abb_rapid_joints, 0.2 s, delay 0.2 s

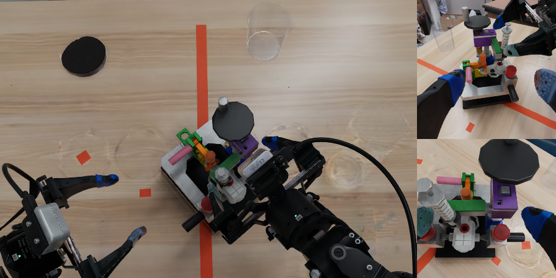R joints 11 47 -53 108 32 -14 -18, 300 -55 158, 71 49 -50, 61 -79 9, 93. L joints -13 -68 63 95 -36 -19 -39, 239 95 205, 46 -88 -12, -89 -47 1, 69. Camera 129 -4 816, 30 -1 -95, -4 -100 0
T_ROB_R: MoveAbsJ [11.2,47.2,-53.5,107.9,32.1,-13.6,-17.7], vmax, fine, tool0;
T_ROB_R: g_MoveTo 93.3;
T_ROB_L: MoveAbsJ [-12.9,-67.8,63.2,95.4,-35.7,-19.3,-39.0], vmax, fine, tool0;
T_ROB_L: g_MoveTo 69.1;

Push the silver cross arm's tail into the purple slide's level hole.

T_ROB_R: MoveAbsJ [13.1,44.2,-54.2,104.4,31.4,-12.5,-17.8], vmax, fine, tool0;
T_ROB_R: g_MoveTo 94.5;
T_ROB_L: g_MoveTo 69.9;
